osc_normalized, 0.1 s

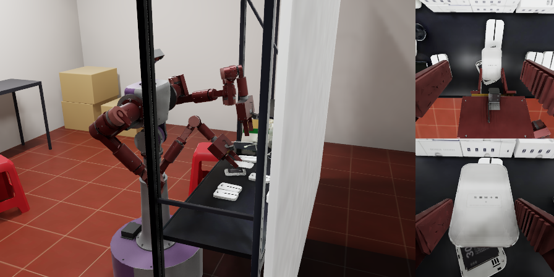R 505 -39 68, 75 0 -66, 1 -100 0, 62. L 554 -20 238, 18 0 -98, 0 -100 0, 73. Camera 938 -1681 816, -32 88 -34, 94 34 0

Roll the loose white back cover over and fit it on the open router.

[-0.015, 0.007, 0.033, 0.158, 0.072, 0.003, -0.19, 0.000, 0.000, 0.000, 0.000, 0.000, 0.000, -0.58]
